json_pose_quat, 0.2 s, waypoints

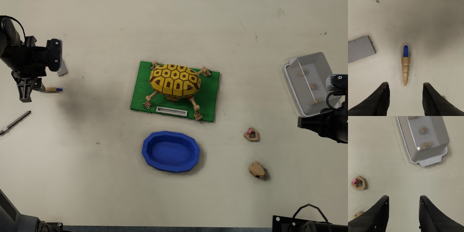R 228 -311 197, 41 -3 -91, -7 -100 0, 33. L 380 340 66, 0 -3 -100, -100 -6 0, 35. Camera 7 -7 865, 33 1 -94, 0 -100 -1
{"right": {"position": [0.228, -0.311, 0.197], "rotation": [0.006, 0.978, -0.034, 0.208], "gripper": 0.033}, "left": {"position": [0.380, 0.340, 0.066], "rotation": [0.011, 0.729, -0.685, 0.009], "gripper": 0.035}}

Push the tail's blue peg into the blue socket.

{"left": {"position": [0.380, 0.341, 0.064], "rotation": [0.011, 0.730, -0.683, 0.009], "gripper": 0.036}}
